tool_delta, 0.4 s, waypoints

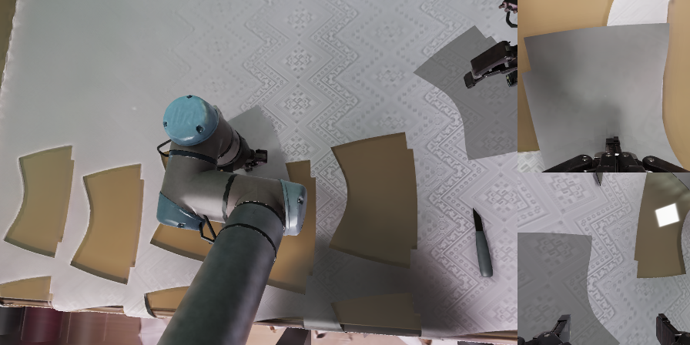R 271 679 291, -40 91 -5, -91 -41 -12, 87. L -191 789 186, 5 100 0, -100 5 3, 0. Camera 806, -20 96 20, 98 21 0

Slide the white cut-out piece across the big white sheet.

R500500500500500500501 L503516500499501500500
